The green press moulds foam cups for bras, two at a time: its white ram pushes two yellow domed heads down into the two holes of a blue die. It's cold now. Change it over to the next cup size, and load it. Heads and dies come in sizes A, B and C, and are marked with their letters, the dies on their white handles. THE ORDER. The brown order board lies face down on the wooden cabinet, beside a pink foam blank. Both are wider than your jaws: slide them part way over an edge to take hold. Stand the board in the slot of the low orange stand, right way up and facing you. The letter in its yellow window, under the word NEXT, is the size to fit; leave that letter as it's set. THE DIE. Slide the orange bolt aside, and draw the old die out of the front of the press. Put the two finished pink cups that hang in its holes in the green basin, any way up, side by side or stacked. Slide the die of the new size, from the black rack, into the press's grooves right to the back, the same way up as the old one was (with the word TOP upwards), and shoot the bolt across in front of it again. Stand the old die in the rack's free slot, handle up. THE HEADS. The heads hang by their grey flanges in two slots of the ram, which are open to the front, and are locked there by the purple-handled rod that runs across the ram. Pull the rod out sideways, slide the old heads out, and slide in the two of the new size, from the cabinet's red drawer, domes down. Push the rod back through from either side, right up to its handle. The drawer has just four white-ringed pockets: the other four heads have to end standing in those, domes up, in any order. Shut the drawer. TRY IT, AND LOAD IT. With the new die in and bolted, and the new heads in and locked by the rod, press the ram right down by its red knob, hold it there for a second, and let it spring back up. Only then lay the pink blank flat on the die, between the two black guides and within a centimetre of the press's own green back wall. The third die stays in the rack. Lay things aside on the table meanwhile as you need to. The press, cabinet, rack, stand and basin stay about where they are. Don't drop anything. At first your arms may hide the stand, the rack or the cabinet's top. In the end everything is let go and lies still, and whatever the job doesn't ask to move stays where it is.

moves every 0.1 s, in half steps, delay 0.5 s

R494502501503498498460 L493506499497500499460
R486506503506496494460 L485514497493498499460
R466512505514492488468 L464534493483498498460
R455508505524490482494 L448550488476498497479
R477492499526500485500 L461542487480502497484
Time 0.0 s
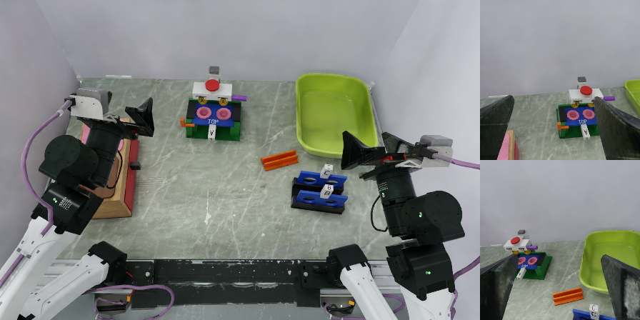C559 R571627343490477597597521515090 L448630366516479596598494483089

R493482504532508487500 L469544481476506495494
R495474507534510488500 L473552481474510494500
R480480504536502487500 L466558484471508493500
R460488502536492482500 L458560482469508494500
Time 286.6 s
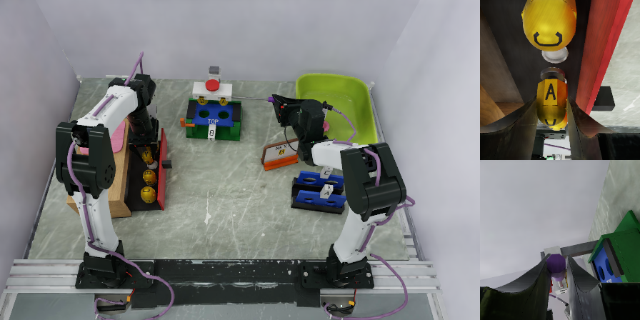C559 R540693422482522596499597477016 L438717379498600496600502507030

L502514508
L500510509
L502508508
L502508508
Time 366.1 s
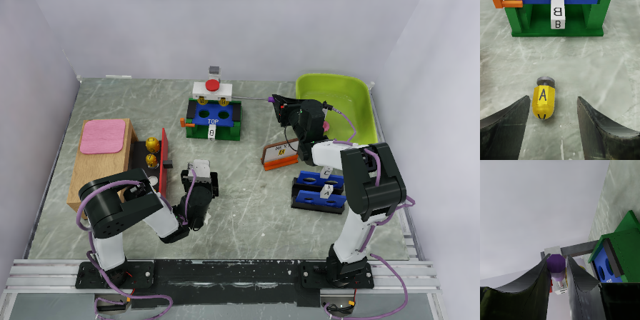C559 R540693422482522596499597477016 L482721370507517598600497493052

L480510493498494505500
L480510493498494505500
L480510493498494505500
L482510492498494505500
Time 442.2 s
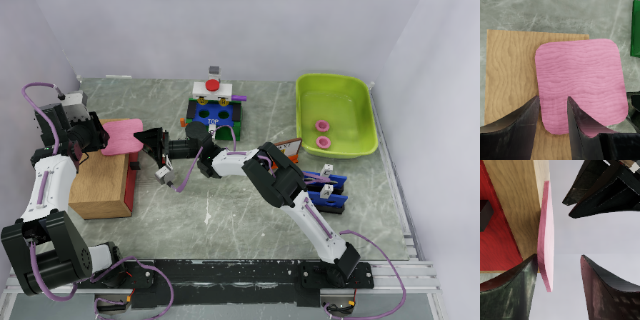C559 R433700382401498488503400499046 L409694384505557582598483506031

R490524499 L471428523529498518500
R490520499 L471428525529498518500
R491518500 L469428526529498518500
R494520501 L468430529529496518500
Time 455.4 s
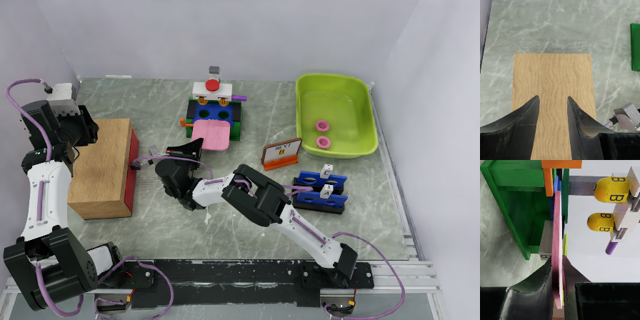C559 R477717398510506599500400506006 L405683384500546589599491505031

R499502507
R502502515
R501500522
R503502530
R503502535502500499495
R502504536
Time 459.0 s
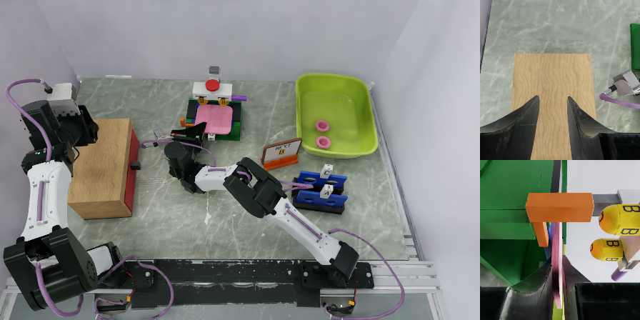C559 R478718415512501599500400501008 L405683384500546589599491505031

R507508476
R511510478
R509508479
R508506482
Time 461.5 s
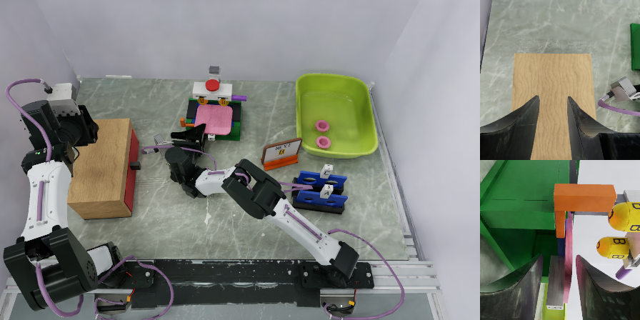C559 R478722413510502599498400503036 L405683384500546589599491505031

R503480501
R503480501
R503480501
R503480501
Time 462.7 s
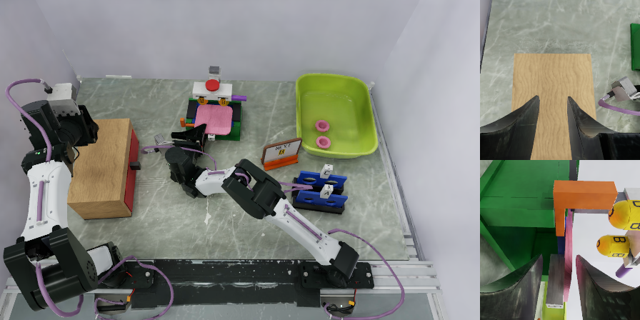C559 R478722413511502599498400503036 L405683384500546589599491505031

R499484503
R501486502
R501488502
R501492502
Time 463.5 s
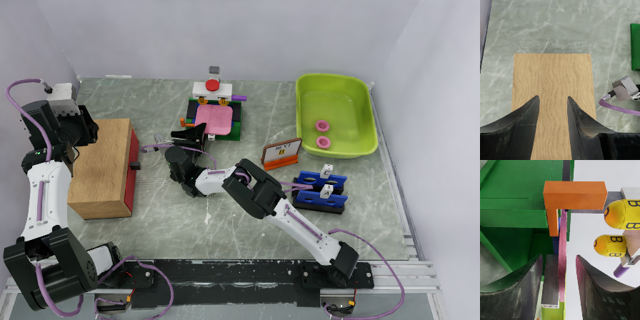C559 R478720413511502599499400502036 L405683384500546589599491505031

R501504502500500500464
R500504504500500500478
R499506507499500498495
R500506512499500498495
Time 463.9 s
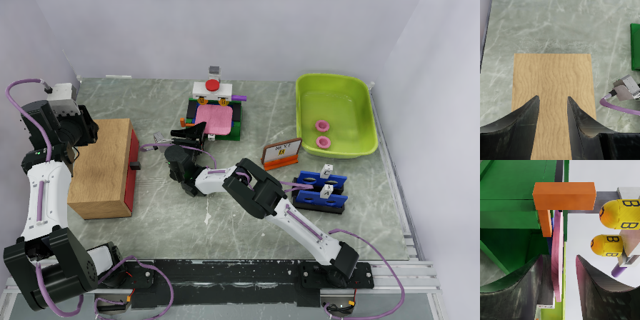C559 R478719413511501599500400501036 L405683384500546589599491505031

R499506514499500498495
R497506515
R496506514
R495508512
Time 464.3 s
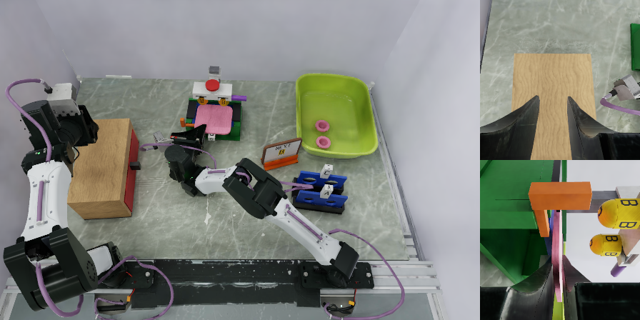C559 R478718413511501599500400501006 L405683384500546589599491505031

R497512511
R497512511
R497512511
R497512511
R497512511
R497512511
R498514508
R498520505
R502526503497498495495
R502528503496498493495
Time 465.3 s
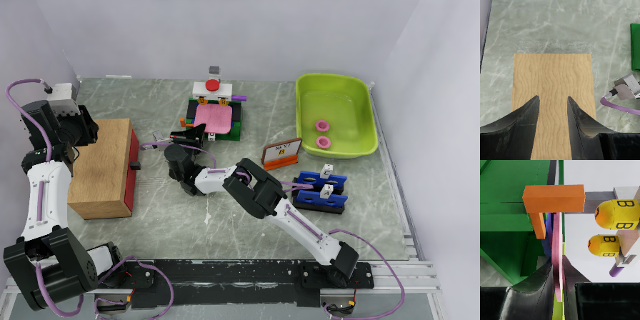C559 R478718413511501599501400501006 L405683384500546589599491505031

R502526503497498495495
R502528503497498495495
R502528503497498495495
R502526503497500495495
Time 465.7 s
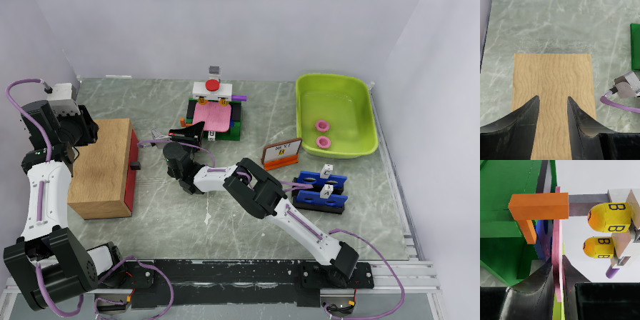C559 R477716414511500599502400500006 L405683384500546589599491505031

R504528503497500495495
R504528503497500495495
R502530503496498493495
R501530502496498493495
R502530503496498493495
R504528503496498493495
R504530503496498493495
R504530503496500493495
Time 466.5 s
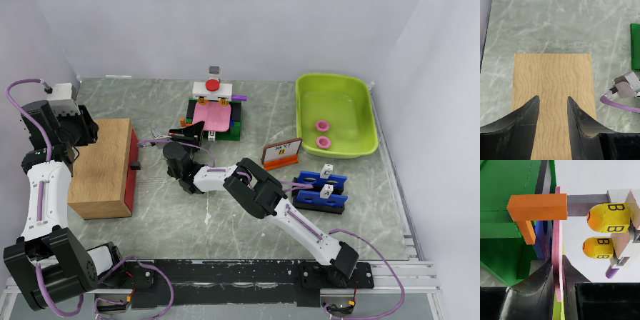C559 R477715414511500599502400500006 L405683384500546589599491505031

R504530503496500493495
R504528503496500493495
R504528503497498495495
R502528503497498495495
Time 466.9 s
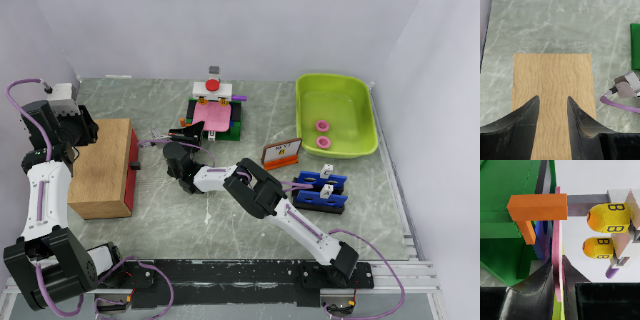C559 R477715414511500599502400500006 L405683384500546589599491505031

R501528502497498495495
R504528503497498495495
R504528503497498495495
R504528503497498495495
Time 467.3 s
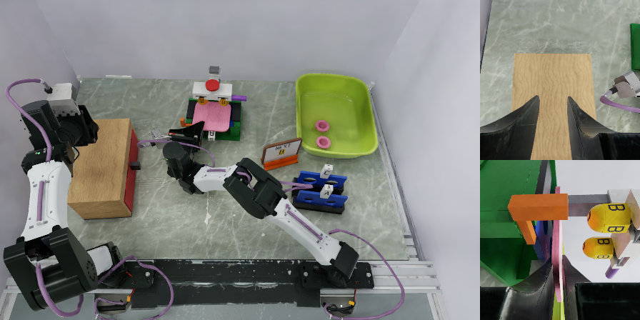C559 R477715414511500599502400500006 L405683384500546589599491505031

R505530502497498495495
R505530502495498496495
R505528502495498496495
R504528500495498496495
R504528500495498496495
R504528500495498496495
R504528500
R504528500
R504528500
R504528500
R504528500
R503526498
R503520498
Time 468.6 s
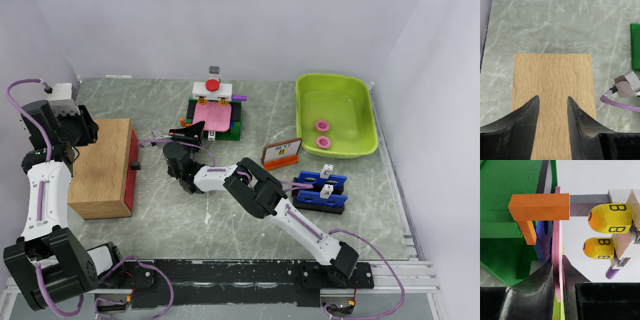C559 R477716414511500599502400500006 L405683384500546589599491505031

R503518498
R503516498
R503516496
R503514498
R503514498
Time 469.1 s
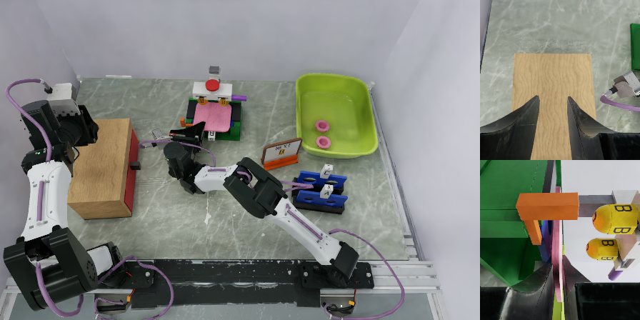C559 R477717414511501599501400501006 L405683384500546589599491505031

R501514497
R501512497
R502512499
R502512499
R502512499
R501512497
R501512497
R503512498
R502510499
R502510499
R502510499
R502510499
R501510497
R501510497
R502508499
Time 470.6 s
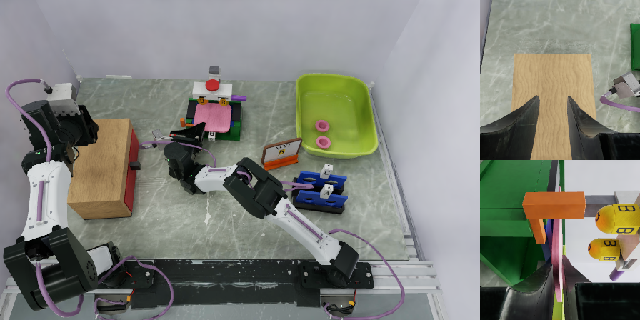C559 R477718414510502599501400502006 L405683384500546589599491505031

R502504499
R502506499
R502504499
R502504499
R502504499
R501504497
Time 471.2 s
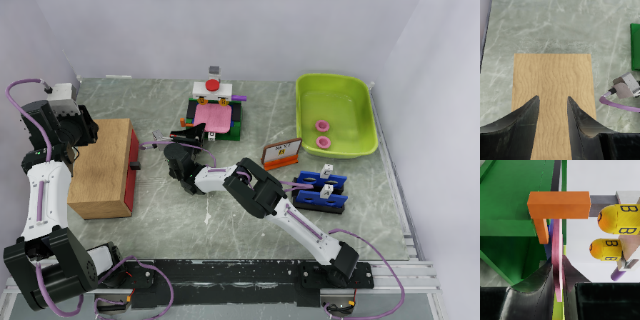C559 R477718414510502599500400502006 L405683384500546589599491505031

R502504499
R502506499
R502506499
R503504496500500500540
R502504495500500500540
R500502484502500499540
R498496476503500501513
R498490463503498501509
R497480454
R491462439507498505500
R483442427507498505500
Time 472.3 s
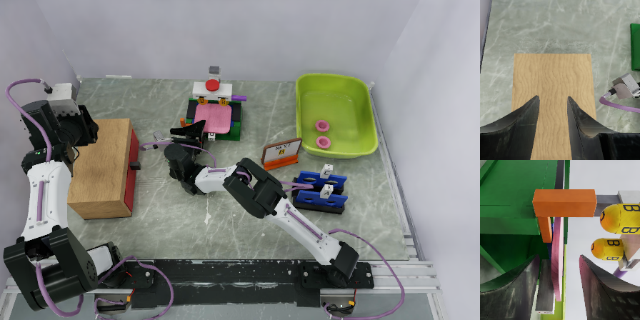C559 R478719414510502599499400502045 L405683384500546589599491505031

R480432419507500505500
R485426424506502506500
R489422435507504508500
R495422455508506510500
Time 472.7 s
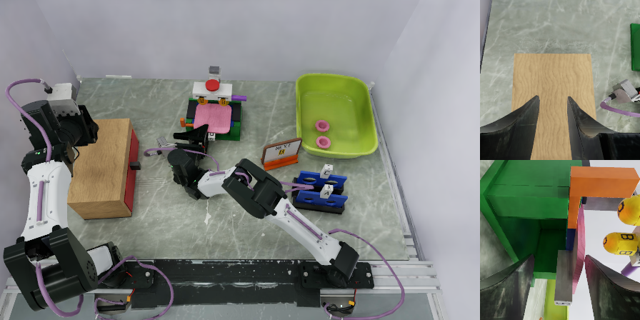C559 R480724411510503599498400504055 L405683384500546589599491505031

R498422464509506511500
R500426468509506511500
R500430468508506510500
R497432465508504510500
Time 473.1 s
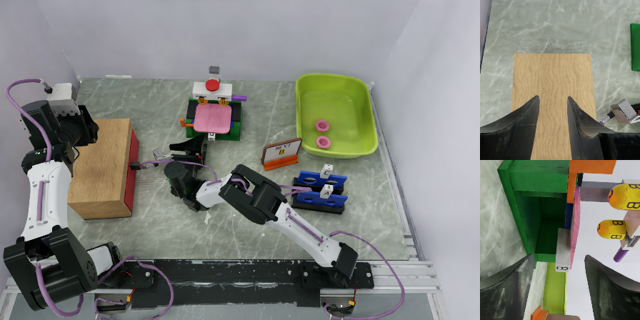C559 R478723400507504600495400504055 L405683384500546589599491505031

R495430466509504511500
R495430471507504512500
R496430472507504512500
R496432472507504512500
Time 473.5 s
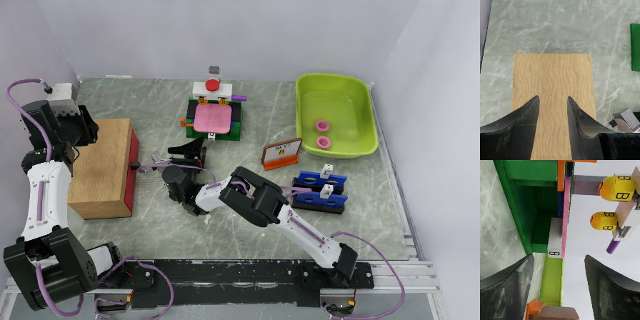C559 R478721396508503600495400504055 L405683384500546589599491505031

R498436476506504510500
R496442480506504510500
R497446483506504510500
R497446486506504510500
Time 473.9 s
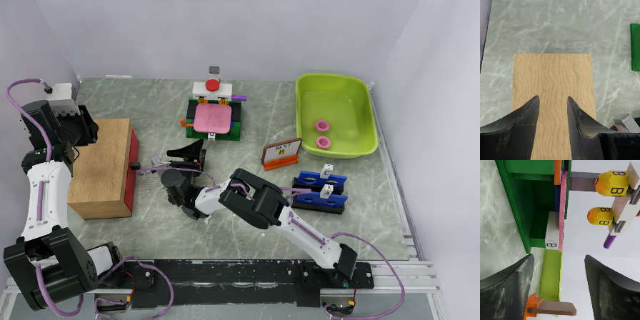C559 R478719393508503600495400503055 L405683384500546589599491505031

R498446488506504510500
R497448486506502510500
R497446486506502510500
R497448486506502510500
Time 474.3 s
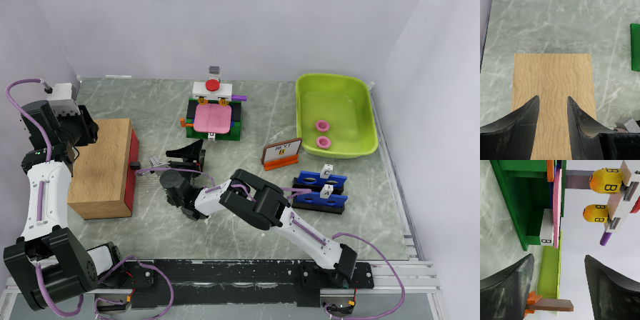C559 R477717392508502600495400503055 L405683384500546589599491505031

R495446487506502510500
R495444487506502510500
R495444487506502510500
R496444489506502510500
R495446487506502510500
R495444487506502510500
R495444487506502510500
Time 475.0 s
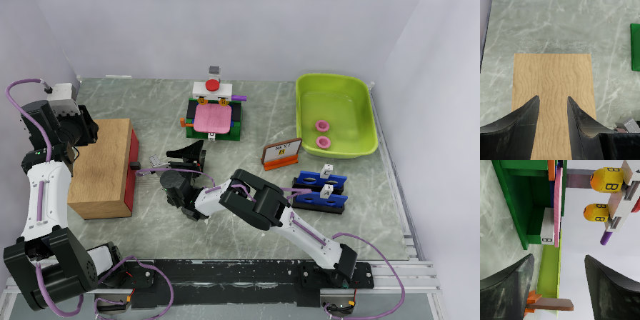C559 R478718392508503600495400503055 L405683384500546589599491505031

R495446487506502510500
R495444487506502510500
R500500500500500500500
hold
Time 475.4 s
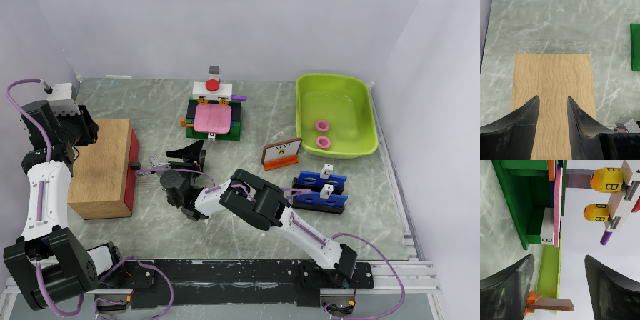C559 R478718392508503600495400503055 L405683384500546589599491505031

hold
R498496497
R496496497
R499496498
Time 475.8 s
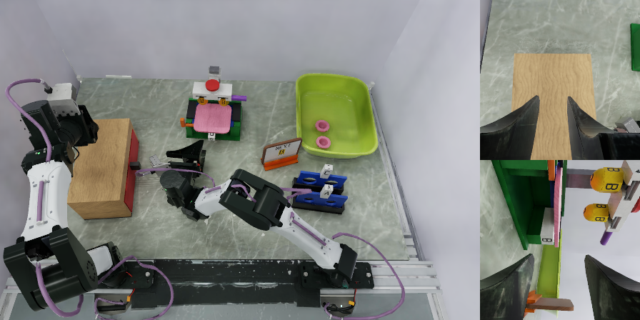C559 R478718392508503600495400503055 L405683384500546589599491505031

hold
R499496498
R498496497
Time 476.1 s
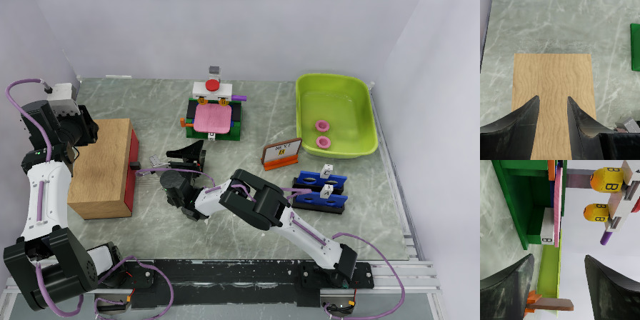C559 R478718392508503600495400503055 L405683384500546589599491505031

R498496497
done
